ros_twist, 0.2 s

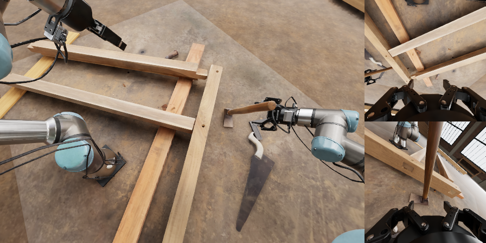R 635 -31 147, -8 81 -59, 73 45 51, 87. L 370 486 436, 50 -2 -87, 0 100 -3, 88. Camera 153 30 761, 34 27 -90, 62 -79 0

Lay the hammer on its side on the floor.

right_twist: {linear: {x: -0.009, y: 0.024, z: -0.020}, angular: {x: 0.01, y: 0.07, z: 0.01}}
right_gripper: {position: 0.087}
left_twist: {linear: {x: 0.000, y: 0.000, z: 0.000}, angular: {x: 0.00, y: 0.00, z: 0.00}}
left_gripper: {position: 0.088}
